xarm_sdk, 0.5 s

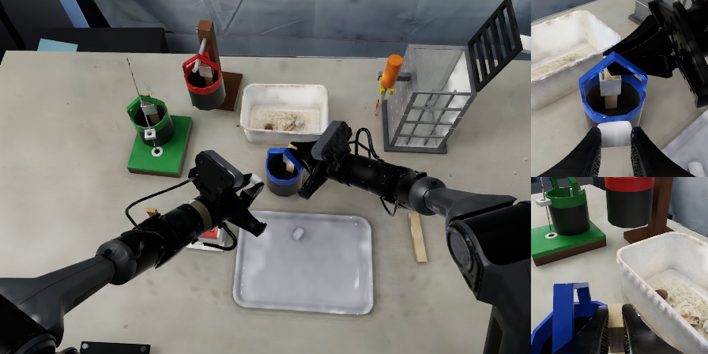R 426 -10 98, 49 81 -33, 86 -51 0, 9. L 335 66 130, 67 -55 -50, -63 -77 0, 20. Camera -3 4 850, 44 5 -90, 5 -100 -3
right.set_servo_cartesian([426.0, -10.0, 97.8, 179.8, -70.9, 59.3])
right.set_gripper_position(75)
left.set_servo_cartesian([334.6, 65.7, 129.6, 179.8, -59.8, -39.3])
left.set_gripper_position(174)

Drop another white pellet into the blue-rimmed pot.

right.set_servo_cartesian([418.3, -19.4, 108.8, 179.6, -70.6, 59.3])
right.set_gripper_position(203)
left.set_servo_cartesian([334.7, 65.6, 129.7, 180.0, -59.9, -39.4])
left.set_gripper_position(128)
